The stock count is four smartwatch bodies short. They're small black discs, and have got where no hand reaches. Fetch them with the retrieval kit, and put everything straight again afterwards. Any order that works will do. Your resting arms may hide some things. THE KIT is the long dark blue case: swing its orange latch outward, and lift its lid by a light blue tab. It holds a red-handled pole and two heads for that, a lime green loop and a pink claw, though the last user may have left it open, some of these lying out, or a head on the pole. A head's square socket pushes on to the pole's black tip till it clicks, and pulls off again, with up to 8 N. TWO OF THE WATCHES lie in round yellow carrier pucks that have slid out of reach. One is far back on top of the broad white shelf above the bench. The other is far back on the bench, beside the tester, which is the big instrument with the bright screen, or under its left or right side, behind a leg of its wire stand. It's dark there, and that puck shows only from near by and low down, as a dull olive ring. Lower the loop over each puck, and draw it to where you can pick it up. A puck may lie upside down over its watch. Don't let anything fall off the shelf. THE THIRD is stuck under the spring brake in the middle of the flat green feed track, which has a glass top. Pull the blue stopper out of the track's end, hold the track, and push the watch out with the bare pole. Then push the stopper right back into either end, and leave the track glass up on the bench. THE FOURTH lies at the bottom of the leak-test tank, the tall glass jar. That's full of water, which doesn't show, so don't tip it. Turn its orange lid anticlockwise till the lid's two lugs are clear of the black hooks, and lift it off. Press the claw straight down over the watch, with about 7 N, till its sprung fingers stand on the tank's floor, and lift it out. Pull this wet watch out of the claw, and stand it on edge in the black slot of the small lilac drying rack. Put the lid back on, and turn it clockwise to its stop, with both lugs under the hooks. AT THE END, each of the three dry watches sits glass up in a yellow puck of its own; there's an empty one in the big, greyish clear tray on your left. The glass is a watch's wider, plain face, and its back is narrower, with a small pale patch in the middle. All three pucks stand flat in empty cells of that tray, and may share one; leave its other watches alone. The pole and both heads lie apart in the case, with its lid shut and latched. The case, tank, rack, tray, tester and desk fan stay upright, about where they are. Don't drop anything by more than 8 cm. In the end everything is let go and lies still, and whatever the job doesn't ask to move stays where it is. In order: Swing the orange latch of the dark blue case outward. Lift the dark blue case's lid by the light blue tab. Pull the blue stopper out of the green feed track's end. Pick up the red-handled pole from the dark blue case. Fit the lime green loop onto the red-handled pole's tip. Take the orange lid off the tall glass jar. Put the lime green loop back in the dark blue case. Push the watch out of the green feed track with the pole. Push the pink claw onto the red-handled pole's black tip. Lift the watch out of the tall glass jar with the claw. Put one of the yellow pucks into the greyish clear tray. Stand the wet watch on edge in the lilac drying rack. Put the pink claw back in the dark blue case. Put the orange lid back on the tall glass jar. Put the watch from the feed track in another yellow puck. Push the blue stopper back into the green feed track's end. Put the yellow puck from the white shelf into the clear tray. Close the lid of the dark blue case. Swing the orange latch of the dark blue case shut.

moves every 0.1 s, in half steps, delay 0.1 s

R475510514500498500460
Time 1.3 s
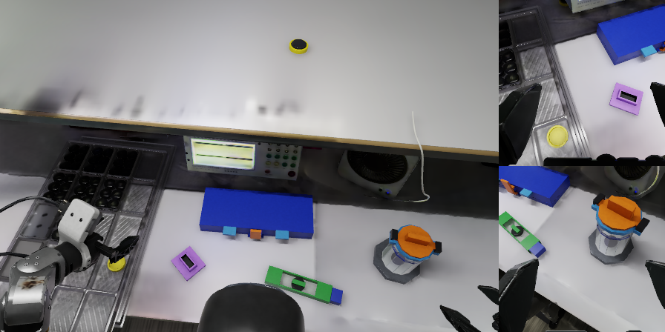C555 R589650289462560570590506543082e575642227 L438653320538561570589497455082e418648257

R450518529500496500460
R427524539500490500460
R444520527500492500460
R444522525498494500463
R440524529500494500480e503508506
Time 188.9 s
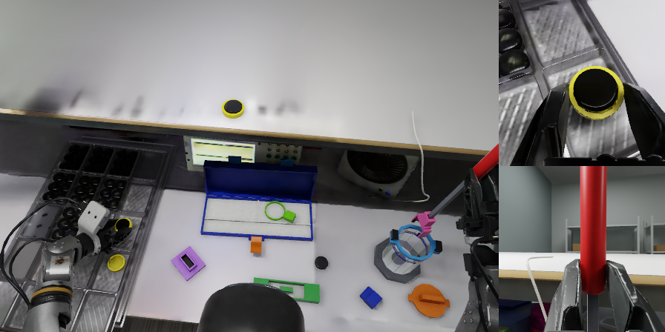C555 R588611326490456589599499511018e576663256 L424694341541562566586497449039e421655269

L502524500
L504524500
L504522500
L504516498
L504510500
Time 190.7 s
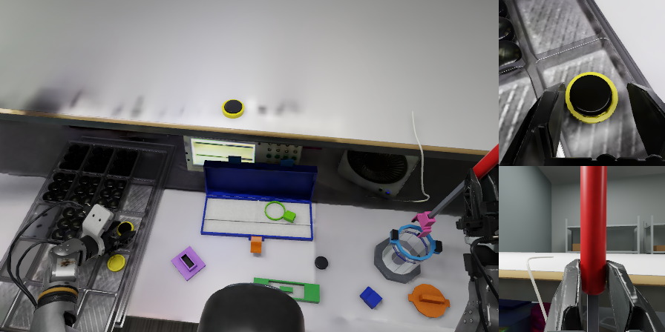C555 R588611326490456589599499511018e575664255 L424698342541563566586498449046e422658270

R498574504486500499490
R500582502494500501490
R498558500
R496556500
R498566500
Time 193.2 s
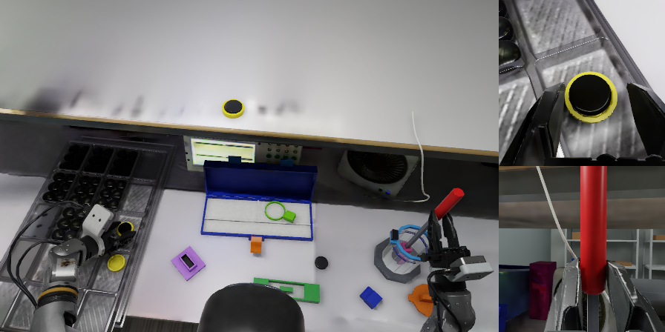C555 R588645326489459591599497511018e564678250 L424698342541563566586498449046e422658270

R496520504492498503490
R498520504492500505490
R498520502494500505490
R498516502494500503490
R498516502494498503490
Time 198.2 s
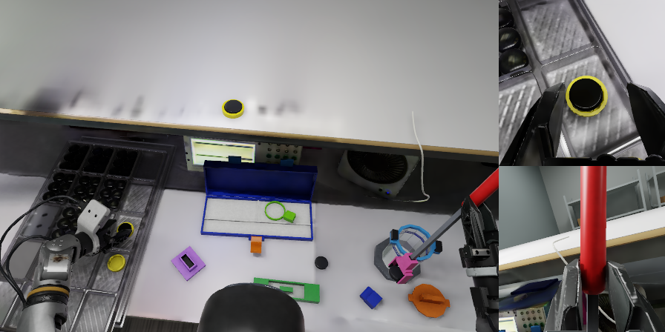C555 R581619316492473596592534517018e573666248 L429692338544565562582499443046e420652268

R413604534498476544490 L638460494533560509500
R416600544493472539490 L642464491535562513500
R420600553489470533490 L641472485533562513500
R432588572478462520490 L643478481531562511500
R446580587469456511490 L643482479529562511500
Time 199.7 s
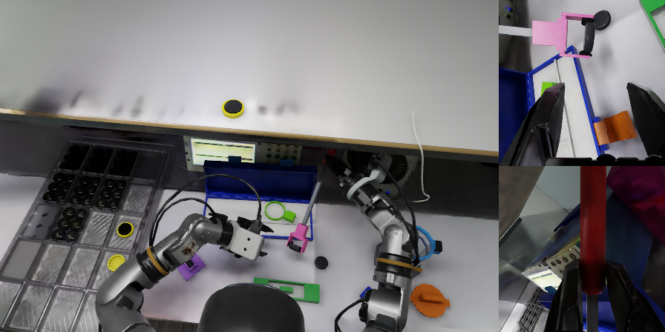C555 R543660371447509584558576529018e560662287 L513685325579561507466552421046e439664293

R486510501 L506494497506506501500
R482496500 L510486497506506497500
R482488500504496500490 L510484497506506497500
R482486500504496500490 L510484497506506497500
R484488499 L508486497506504497500
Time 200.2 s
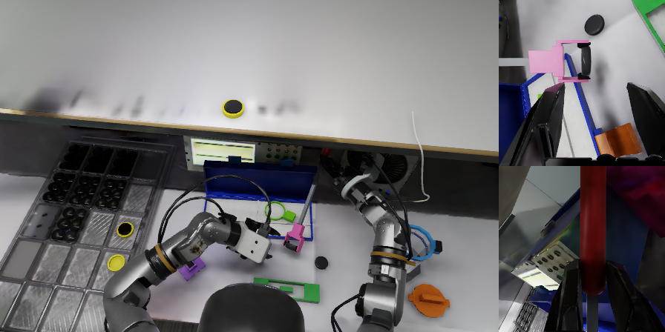C555 R542662371447511584559576528018e558661289 L513685325578563506464552422046e442664295

R488494501 L506490497
R492496501 L504492500
R494496501 L502494502
L502496502
hold
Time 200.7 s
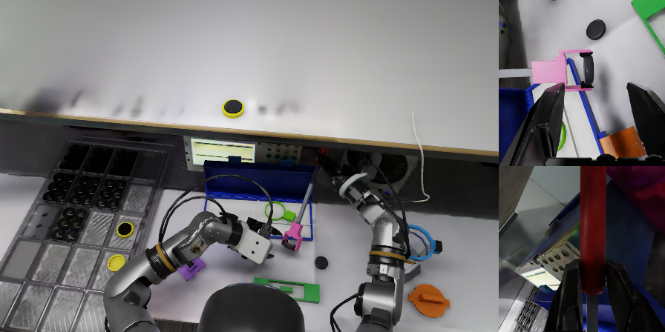C555 R541662371446510583558576529018e558661289 L514684325578562506463553424046e442664295

hold
hold
hold
L509510505498498500475
L517518509496498502475
L521524510494498503487
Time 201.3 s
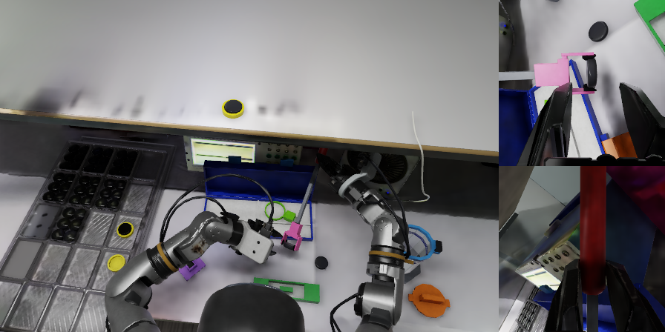C555 R541662371446510583558576529018e558661289 L516684326579561506464553423023e443665296

L517528509494496505500
L515524507496496504500
L512520505
L510518503
L510518501
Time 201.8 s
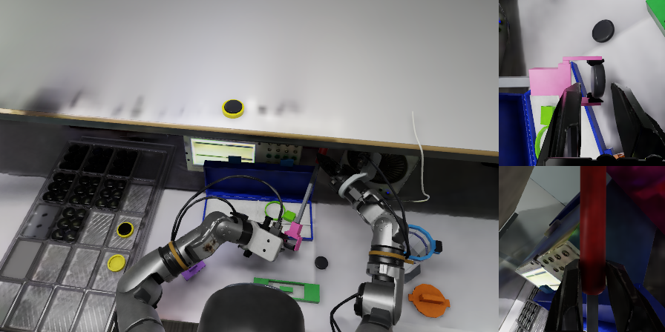C555 R541662371446510583558576529018e558661289 L519688327578563506465551421022e447666297

L512516499
L512514499
L508512499
L502508500
L500506498500502500478
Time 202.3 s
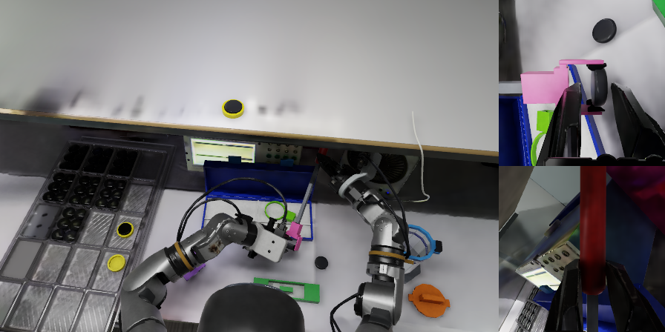C555 R541662371446510583558576529018e558661289 L521690327577563507465551421022e449667298

L500504498500502500478
L500504498500500500492
L500504498498500502492
L500504498498500502492
L500504498
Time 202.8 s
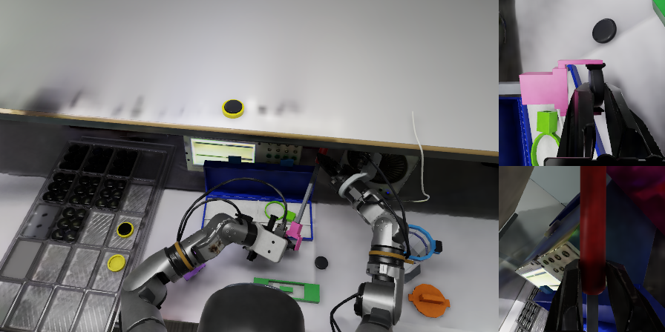C555 R541662371446510583558576529018e557660289 L521690327578563507465551422009e449667298

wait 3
R503496506 L497504494
R505492512 L495506490
R507490515 L495508488
R511494511 L495508490
R513502509 L495502494
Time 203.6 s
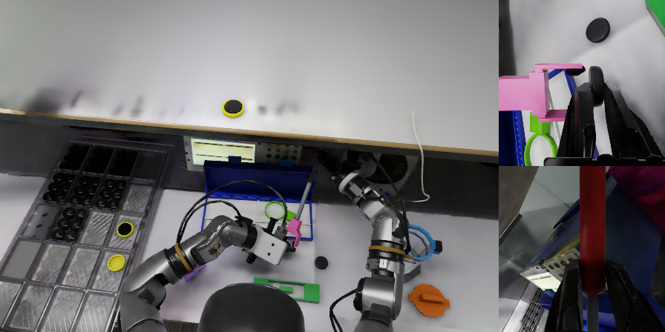C555 R540659373444508583556577530018e557658291 L521692325577564505464550421009e448667297

R513504509 L496500496
R513500511 L495502494
R513500511 L495502494
R513502511 L495502494
R511504507 L496500496
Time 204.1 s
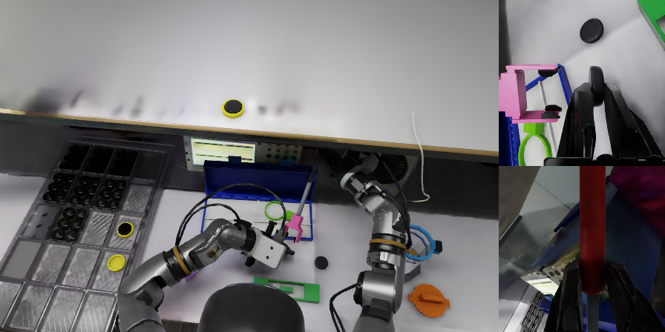C555 R541658375444508583556577530018e557655293 L520692324577564505464550421009e447668296

R510506503
R508508501
R508506501
R508506501
R508506501
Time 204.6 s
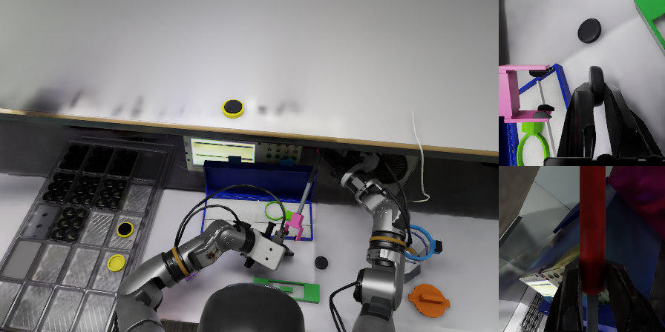C555 R542658375445509583557577529018e556654293 L520693324577564505464550421009e447668296

R506504501
R504502502
hold
hold
hold
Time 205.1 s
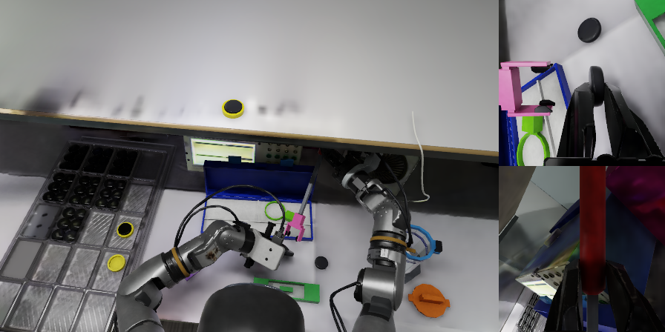C555 R543659376446510583558576529018e556653294 L520693324577564506464550421009e446668296

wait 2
R503496506 L493500495
R505490512 L485500489
R508492517 L480498484
R510498517 L480496482
R500504496505502510490 L451480488500504518492
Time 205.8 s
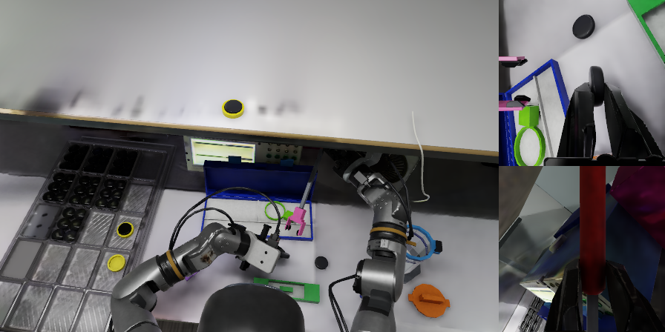C555 R543654379445508583557576531018e555652294 L516693322577564507464551422009e443666295

R488512475512502519490 L419464493499506536492
R457480450533498533490 L391456496499510552492
R440442439546496542490 L385458492497512556492
R468446457535500531490 L381472493495512559492
R488454481522502516490 L375482495495510561492
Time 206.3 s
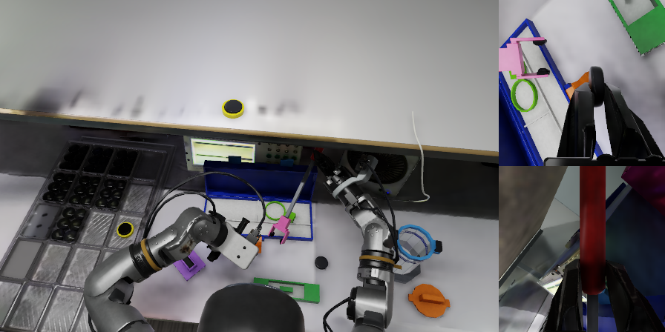C555 R536657370446485583542580542018e554665288 L494684322549587504443535426009e435654294

R504478498508502503490 L373498495495510561492
R500496498 L369510500498510562492
L374524501497510560492e480460482
L376532503499508560492e484458481
L416552500498504540492
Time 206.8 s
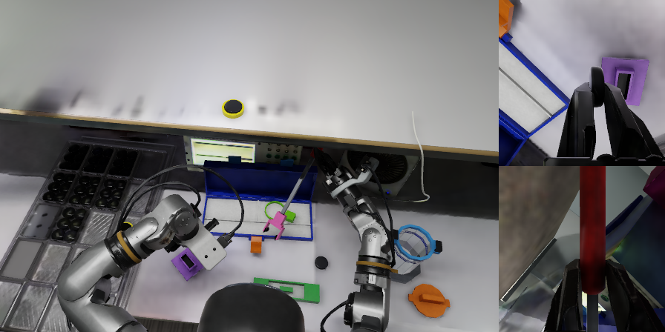C555 R537654370447481583542579545018e554668286 L467684322507600502427507432009e430645291

L453570496496502522492
L484550499497500506492
L492524503
L494506505
L494504503
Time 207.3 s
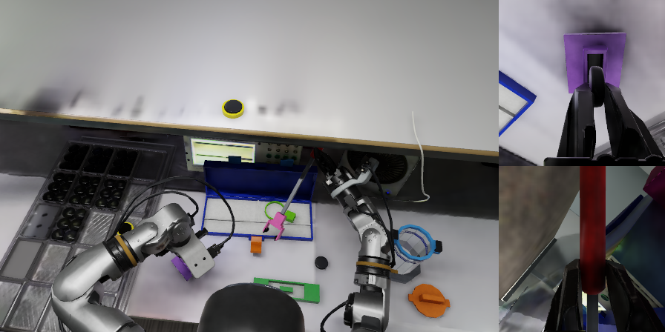C555 R537654369447481583542579545018e554668286 L462692321498600501425499434009e429644290

L496504502
L496504500
L496502500
hold
hold
